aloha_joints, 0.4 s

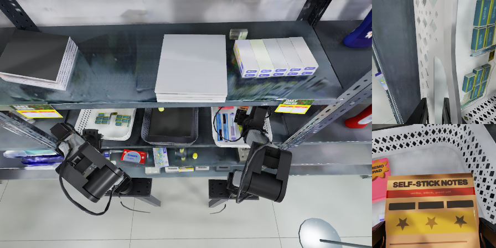R joints -16 77 27 11 -4 -3, 339 -316 459, 76 -15 -63, -19 -98 0, 79. L joints 53 72 34 -33 27 -40, 208 375 439, 54 -5 -84, 84 -3 54, 15. Camera -125 -44 1241, 46 3 -89, 3 -100 -2
[0.919, 1.250, 0.586, -0.570, 0.479, -0.693, 0.15, -0.277, 1.341, 0.467, 0.186, -0.064, -0.060, 0.81]

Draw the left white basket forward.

[0.961, 1.201, 0.562, -0.610, 0.472, -0.642, 0.14, -0.249, 1.620, 0.560, 0.325, -0.054, -0.052, 0.39]
